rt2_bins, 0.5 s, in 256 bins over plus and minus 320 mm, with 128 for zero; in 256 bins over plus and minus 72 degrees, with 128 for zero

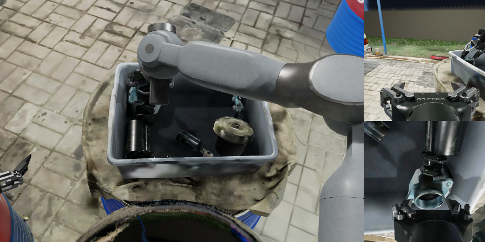R 663 39 89, 47 14 -87, -6 99 13, 77. L 424 338 148, 92 -27 -28, -27 -96 1, 102. Camera -1 4 848, 58 -6 -81, -3 -100 5

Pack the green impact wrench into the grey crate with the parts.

0 123 125 136 128 128 128 64 128 128 128 128 128 128 0
